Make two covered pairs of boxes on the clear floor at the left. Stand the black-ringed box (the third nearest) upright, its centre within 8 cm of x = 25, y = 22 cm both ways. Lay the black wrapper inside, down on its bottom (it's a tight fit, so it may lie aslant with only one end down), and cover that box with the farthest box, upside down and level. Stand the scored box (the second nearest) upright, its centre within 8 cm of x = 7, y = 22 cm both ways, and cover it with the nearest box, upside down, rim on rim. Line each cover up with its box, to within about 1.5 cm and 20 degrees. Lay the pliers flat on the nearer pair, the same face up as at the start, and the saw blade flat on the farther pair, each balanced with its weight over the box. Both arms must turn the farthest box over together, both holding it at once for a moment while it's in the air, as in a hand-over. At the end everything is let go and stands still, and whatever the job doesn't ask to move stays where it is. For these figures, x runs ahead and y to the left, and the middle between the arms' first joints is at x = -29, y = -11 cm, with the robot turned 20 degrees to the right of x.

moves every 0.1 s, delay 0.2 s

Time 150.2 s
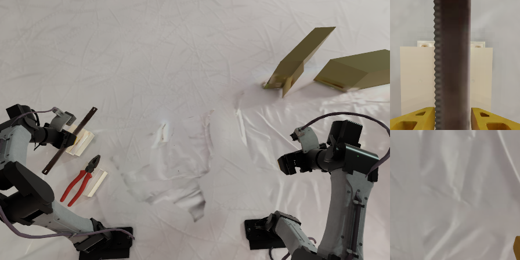C567 R583676297489595530595500533093 L369708327521593530590495456025

L500492507505501501490
L501491507505501501490
L501492506504501501490
L501492505503501501490
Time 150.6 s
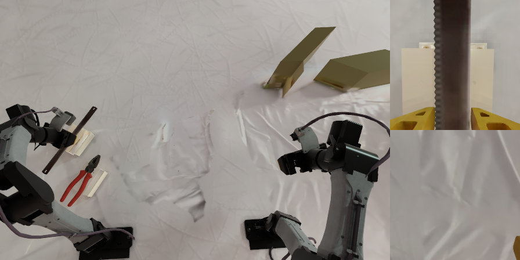C567 R583676297489595530595500533093 L369708327520593532590495456025

L501492504503501501490
L501492504
L501492503
L501493502
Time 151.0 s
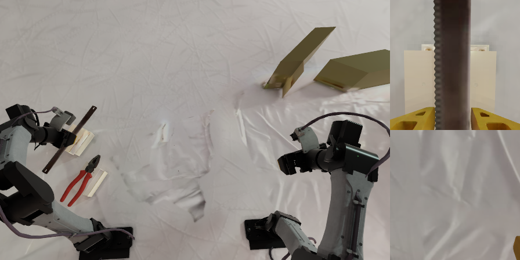C567 R583676297489595530595500533093 L369708328520592533590496456025

L500493502
L500493501
L499495501
L499497501
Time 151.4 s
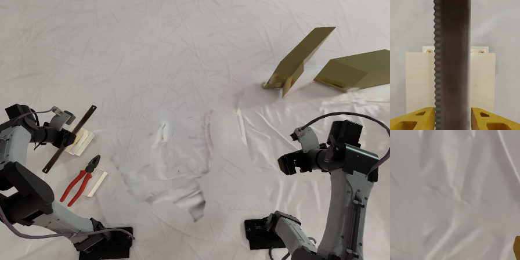C567 R583676297489595530595500533093 L369707328520592534590497456025

hold
hold
hold
L500500501500500500530
L500500501500500500530
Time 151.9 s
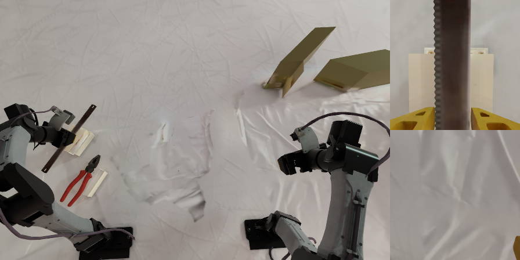C567 R583676297489595530595500533093 L369706328520592534589497455025

L499499500500500500521
hold
hold
hold
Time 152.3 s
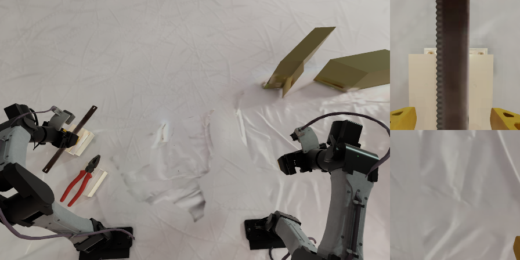C567 R583676297489595530595500533093 L369706329520592534589497455054

L499494499
L498488498
L497475494
L496465492
L496454484
L496448476503499501500
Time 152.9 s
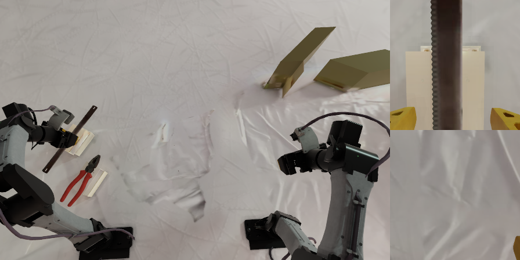C567 R583676297489595530595500533093 L370702327521592532589495455054

L502451467503500501500
L506455463504500501500
L511460458503501500539
L514466455502501499539
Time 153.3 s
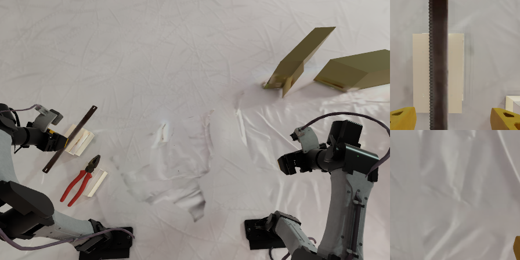C567 R583676297489595530595500533093 L370688320521592534589496455054

L513476459501501498519
L513483464
L508496477498501497500
L504505488498500497500
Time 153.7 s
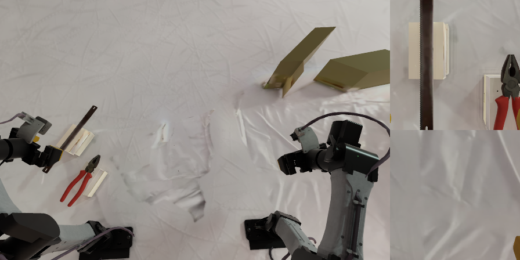C567 R583676297489595530595500533093 L374671305519590539589501455093

L502510495497500496500
L502511495496500496500
L501510496497499496500
L501510496496499497500
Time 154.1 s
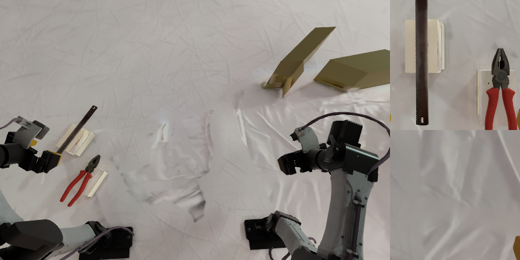C567 R583676297489595530595500533093 L376669301519590540589502454093

L501509496497499497500
L500507498497500498500
L500505499
L499504500
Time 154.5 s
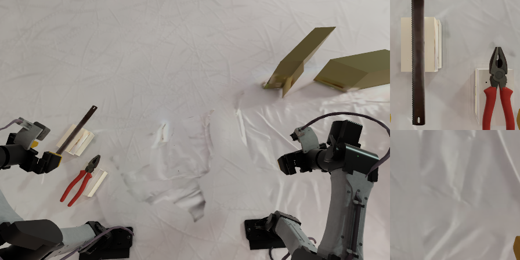C567 R583676297489595530595500533093 L376670300520590539589499455093

L499503501
L499502500
hold
hold
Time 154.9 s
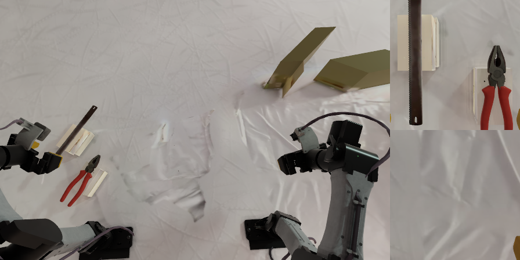C567 R583676297489595530595500533093 L376671300521590538589498455093

hold
hold
hold
hold
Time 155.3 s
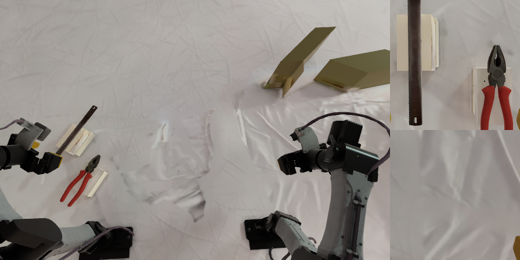C567 R583676297489595530595500533093 L376671300522590537589498454093

hold
hold
hold
hold
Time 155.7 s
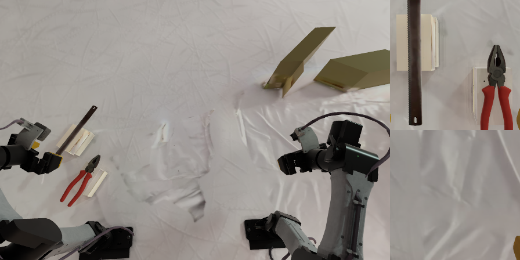C567 R583676297489595530595500533093 L376671300522590537589498454093

hold
hold
hold
hold
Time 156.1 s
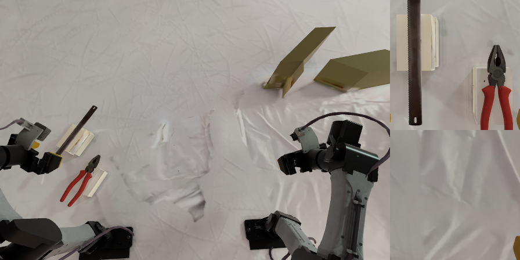C567 R583676297489595530595500533093 L376671300522590537589498454093

done
